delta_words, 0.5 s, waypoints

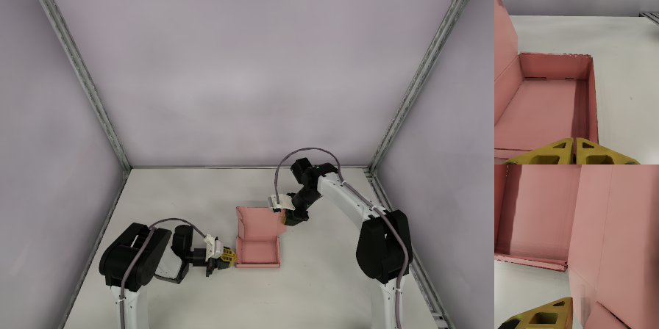R 132 742 466, -44 90 -7, -14 0 99, 10. L -38 809 360, 98 17 5, 5 -1 -100, 0. Camera 861, 0 71 70, 100 -1 0

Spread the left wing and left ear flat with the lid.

R right 1 up 2 near 5 tipnear 6 cw 3 tipleft 1 close 1 L left 1 down 3 near 3 tipnear 1
